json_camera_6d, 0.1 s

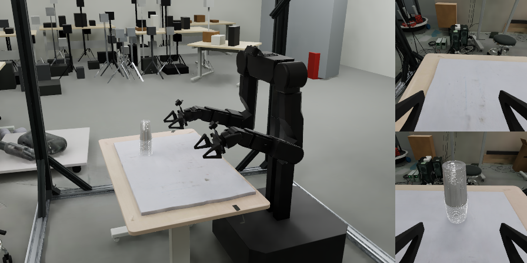R -158 -43 2096, -91 37 -20, -33 -33 88, 99. L 14 86 1679, -88 42 -21, -37 -35 86, 99. Camera 847, 0 -94 -34
{"right": {"position": [-0.158, -0.043, 2.096], "rotation": [-0.259, -0.868, -0.424, -0.327, -0.334, 0.884], "gripper": 0.099}, "left": {"position": [0.014, 0.086, 1.679], "rotation": [-0.291, -0.839, -0.460, -0.368, -0.346, 0.863], "gripper": 0.099}}

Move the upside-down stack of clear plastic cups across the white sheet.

{"right": {"position": [-0.171, -0.005, 2.093], "rotation": [-0.243, -0.879, -0.410, -0.326, -0.324, 0.888], "gripper": 0.099}, "left": {"position": [0.014, 0.086, 1.679], "rotation": [-0.291, -0.839, -0.460, -0.368, -0.346, 0.863], "gripper": 0.099}}
